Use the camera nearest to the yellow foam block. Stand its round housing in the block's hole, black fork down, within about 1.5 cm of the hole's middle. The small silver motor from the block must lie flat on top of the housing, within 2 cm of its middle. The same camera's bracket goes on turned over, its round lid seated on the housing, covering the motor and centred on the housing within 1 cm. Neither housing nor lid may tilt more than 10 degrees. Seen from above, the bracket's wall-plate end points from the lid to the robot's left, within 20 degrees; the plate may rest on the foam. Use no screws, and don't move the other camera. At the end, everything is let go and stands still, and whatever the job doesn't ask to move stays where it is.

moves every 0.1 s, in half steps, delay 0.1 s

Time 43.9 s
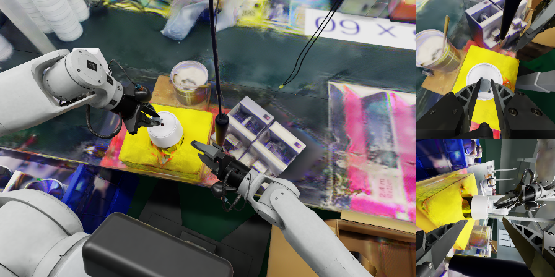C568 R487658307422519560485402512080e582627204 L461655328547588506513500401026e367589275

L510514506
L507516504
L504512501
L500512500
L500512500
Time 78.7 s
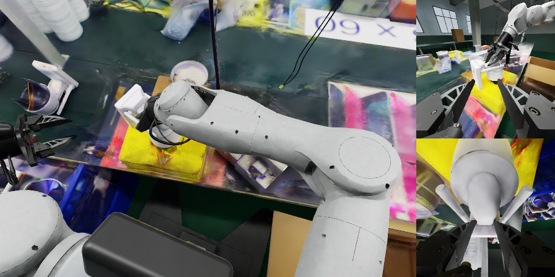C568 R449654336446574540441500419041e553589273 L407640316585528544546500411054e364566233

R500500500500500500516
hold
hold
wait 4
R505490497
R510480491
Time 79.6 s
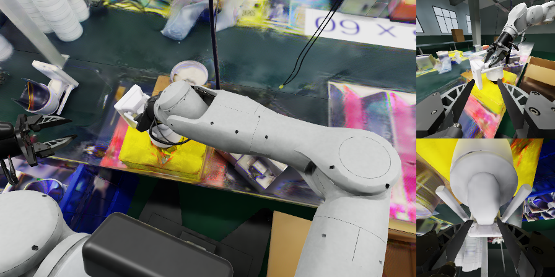C568 R449654336446574540441500419056e554589273 L407640316585528544546500411054e364566233

R512472489
R512468489
R509460485
R505452480
R502446477
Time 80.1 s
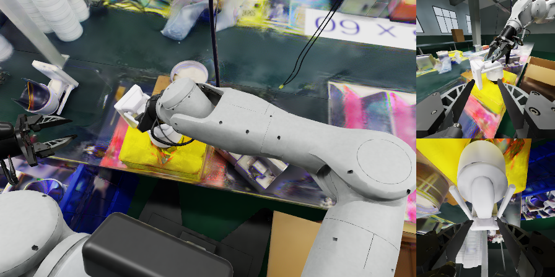C568 R451647333446574540440500420056e557586271 L407640316585528544546500411054e364566233

R502446477
R501466487
R501486496
hold
hold
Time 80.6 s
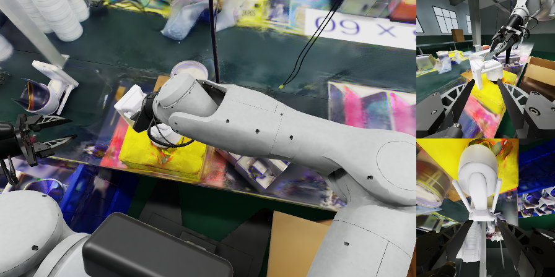C568 R452639330445574540441500419056e559582270 L407640316585528544546500411054e364566233

hold
hold
hold
hold
hold
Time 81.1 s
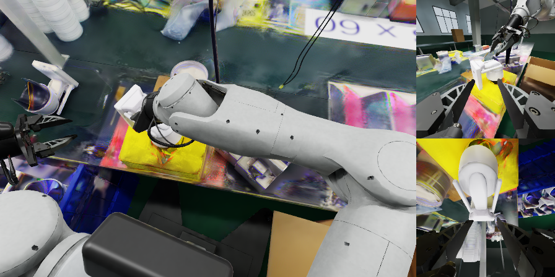C568 R452639329445574540441500419056e560582270 L407640316585528544546500411054e364566233

hold
hold
hold
hold
hold
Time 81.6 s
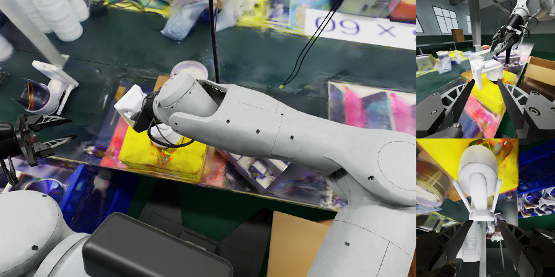C568 R452639329445574540441500419056e560582270 L407640316585528544546500411054e364566233

done
